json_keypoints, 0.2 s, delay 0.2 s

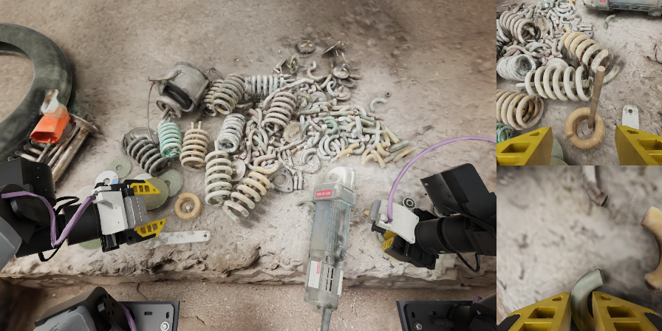R 149 -214 13, 10 29 -95, 90 -43 -3, 14. L 186 237 124, 37 -79 -50, -93 -26 -27, 44. Camera 40 77 582, 45 0 -89, 0 -100 0
{"right": {"points": [136.4, -248.0, 127.5, 133.6, -206.2, 13.7, 164.3, -221.0, 12.7]}, "left": {"points": [141.5, 331.5, 183.7, 155.9, 228.7, 115.4, 215.5, 245.7, 132.7]}}

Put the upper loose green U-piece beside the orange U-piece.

{"right": {"points": [142.3, -246.2, 132.4, 138.8, -198.8, 19.7, 181.3, -219.8, 19.5]}, "left": {"points": [141.5, 331.5, 183.7, 155.7, 228.6, 115.4, 215.6, 245.7, 132.8]}}
